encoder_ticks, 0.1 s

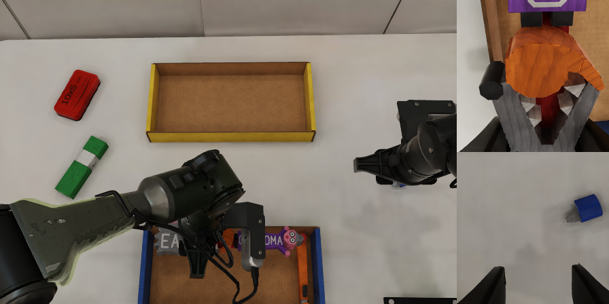R joints 11 82 -46 -7 47 16, 268 -271 128, 17 0 -99, -1 -100 0, 39. L joints -57 108 -69 2 67 34, 167 61 95, -7 19 -98, -100 1 7, 44. Camera -9 -11 857, 40 2 -92, 0 -100 -2
2173,2985,1524,1964,2587,2225,39,1397,3281,1267,2066,2814,2433,44

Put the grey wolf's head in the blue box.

2173,2985,1524,1964,2587,2225,40,1352,3226,1327,2036,2801,2399,0
